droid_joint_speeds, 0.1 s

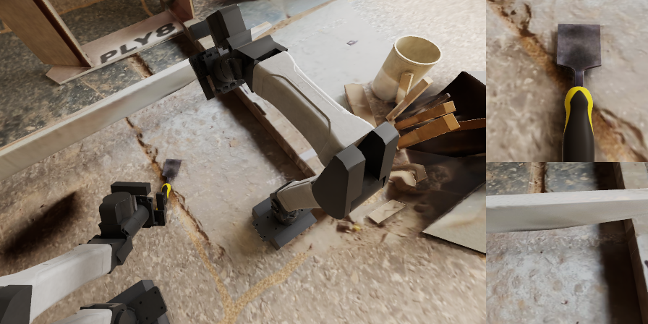R joints 1 72 72 -40 1 0, 344 -247 308, 77 0 -64, 1 -100 2, 73. L joints -34 85 18 24 1 1, 242 85 47, 59 -42 -69, -58 -82 0, 74. Camera -78 -48 753, 39 -25 -89, -55 -84 0

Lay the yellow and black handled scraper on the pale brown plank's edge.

[0.00, 0.00, 0.00, 0.00, 0.00, 0.00, 0.01, -0.02, 0.51, 0.34, 0.21, 0.03, 0.00, 0.00]
